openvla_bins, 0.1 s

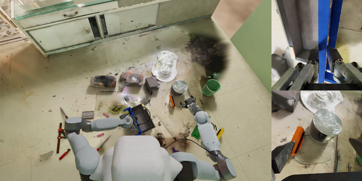R 448 74 1363, -11 -42 90, 84 -53 -14, 101. L -4 267 1374, 23 13 97, -86 49 14, 15. Camera 1509, 2 -41 -91

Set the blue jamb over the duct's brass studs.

118 136 149 126 132 140 255 128 128 128 128 128 128 1
